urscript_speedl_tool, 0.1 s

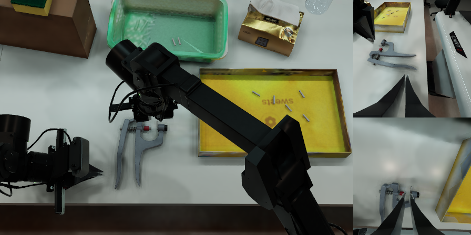R -36 802 343, -1 100 9, 99 0 13, 10. L -150 809 217, 82 57 6, 7 1 -100, 0. Camera 850, 2 92 39, 100 -2 0

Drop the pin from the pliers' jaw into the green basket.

speedl(in_tool([0.001, 0.022, 0.074, -0.02, 0.01, 0.30]), a=5) # right
rq_move(224) # right
speedl(in_tool([0.000, 0.000, 0.000, 0.00, 0.00, 0.00]), a=5) # left
rq_move(255) # left
